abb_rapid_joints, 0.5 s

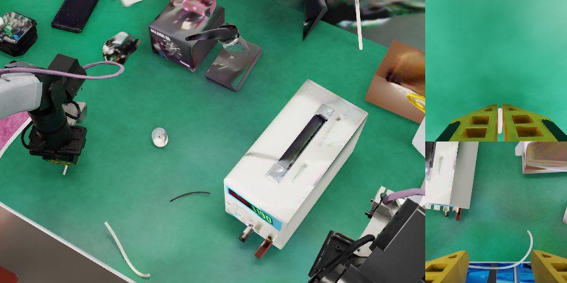R joints -12 77 98 -82 -6 -11, 283 -277 312, 49 0 -87, 0 -100 0, 52. L joints 9 111 69 -53 0 -13, 313 282 12, -7 -2 -100, 38 -92 -1, 3. Camera 45 -201 947, 42 23 -88, 49 -87 0
T_ROB_R: MoveAbsJ [-12.5,77.4,97.9,-81.6,-5.7,-10.9], vmax, fine, tool0;
T_ROB_R: g_MoveTo 52.3;
T_ROB_L: MoveAbsJ [9.3,110.7,69.0,-52.6,0.5,-12.9], vmax, fine, tool0;
T_ROB_L: g_MoveTo 2.8;

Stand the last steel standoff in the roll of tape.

T_ROB_R: g_MoveTo 52.0;
T_ROB_L: MoveAbsJ [8.8,110.7,73.7,-58.3,-0.5,-12.8], vmax, fine, tool0;
T_ROB_L: g_MoveTo 0.0;
